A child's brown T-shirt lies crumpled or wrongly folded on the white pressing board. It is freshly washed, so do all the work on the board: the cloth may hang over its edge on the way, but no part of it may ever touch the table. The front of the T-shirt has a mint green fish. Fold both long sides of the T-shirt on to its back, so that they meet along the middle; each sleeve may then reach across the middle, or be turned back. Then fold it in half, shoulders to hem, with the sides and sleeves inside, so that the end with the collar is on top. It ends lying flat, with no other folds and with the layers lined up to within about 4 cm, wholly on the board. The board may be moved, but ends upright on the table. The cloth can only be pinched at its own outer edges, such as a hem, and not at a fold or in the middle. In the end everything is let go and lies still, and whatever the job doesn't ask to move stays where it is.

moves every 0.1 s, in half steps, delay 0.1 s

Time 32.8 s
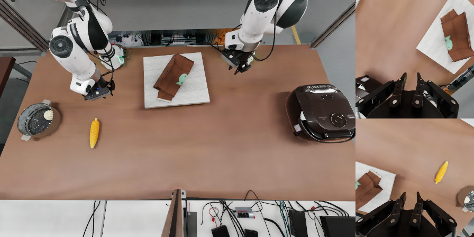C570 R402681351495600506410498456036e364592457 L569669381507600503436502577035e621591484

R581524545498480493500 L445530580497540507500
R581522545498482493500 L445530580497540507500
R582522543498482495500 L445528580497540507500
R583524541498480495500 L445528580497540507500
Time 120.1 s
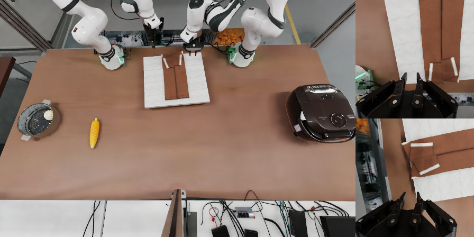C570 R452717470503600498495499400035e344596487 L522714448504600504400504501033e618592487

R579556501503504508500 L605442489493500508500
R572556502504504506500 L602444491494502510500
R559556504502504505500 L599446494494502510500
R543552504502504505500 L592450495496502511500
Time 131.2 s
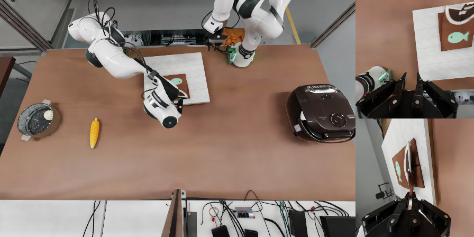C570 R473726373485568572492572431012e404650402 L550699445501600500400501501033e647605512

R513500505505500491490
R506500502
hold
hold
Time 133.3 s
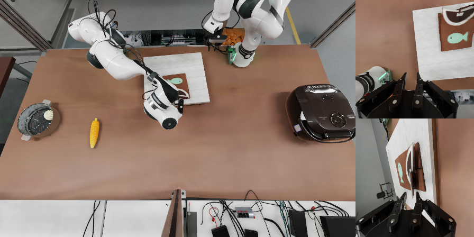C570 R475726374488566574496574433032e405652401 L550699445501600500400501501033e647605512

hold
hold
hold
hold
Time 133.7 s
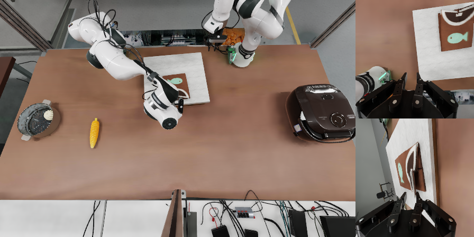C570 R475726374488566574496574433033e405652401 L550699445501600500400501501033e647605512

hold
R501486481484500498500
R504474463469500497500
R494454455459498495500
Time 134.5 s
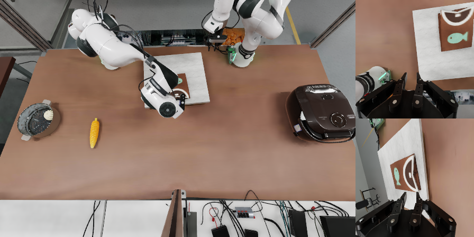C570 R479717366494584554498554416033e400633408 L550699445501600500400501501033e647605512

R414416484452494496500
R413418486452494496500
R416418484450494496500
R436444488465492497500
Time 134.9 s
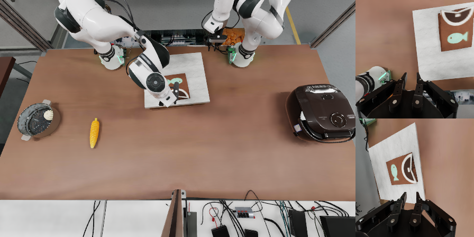C570 R472703363497594533498533406033e390612421 L550699445501600500400501501033e647605512

R452470492478492500500
R469494492489492500500
R483508483496492500500
R489510479497492501500
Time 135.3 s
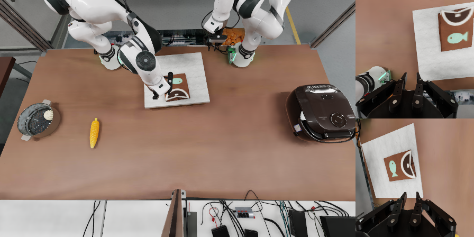C570 R466697365497598522498522402033e384603432 L550699445501600500400501501033e647605512

R492506477497494501500
R497502480
R501500486
R505500491
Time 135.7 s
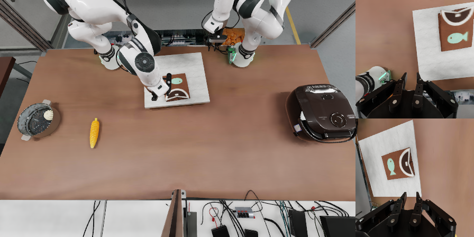C570 R464698363496598521500521402033e384603431 L550699445501600500400501501033e647605512

R507498494
R508498497
R508496497
R504498500
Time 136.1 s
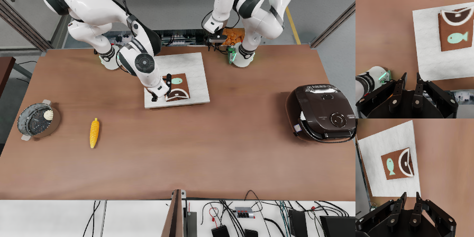C570 R464698362496598520501520402033e384603431 L550699445501600500400501501033e647605512

hold
R500498504
R500498506
R500498506
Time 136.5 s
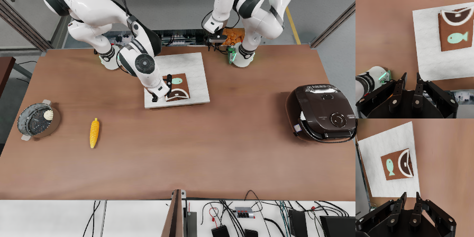C570 R465698361497598520501520402033e384604430 L550699445501600500400501501033e647605512

R498498506
R499498504
hold
hold
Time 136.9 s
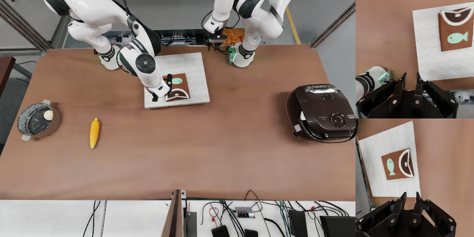C570 R465698362496598521501521402033e384604430 L550699445501600500400501501033e647605512

hold
hold
hold
hold
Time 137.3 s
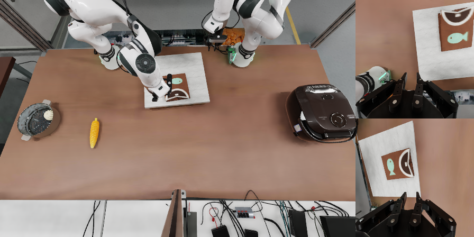C570 R465698362496598521501521402033e384604430 L550699445501600500400501501033e647605512

hold
hold
hold
hold
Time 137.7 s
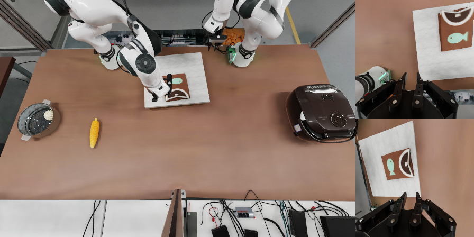C570 R465698362496598521501521402033e384604430 L550699445501600500400501501033e647605512

hold
hold
hold
hold
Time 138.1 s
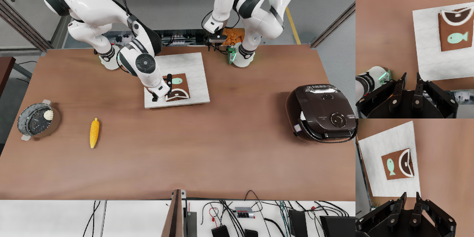C570 R465698362496598521501521402033e384604430 L550699445501600500400501501033e647605512

done
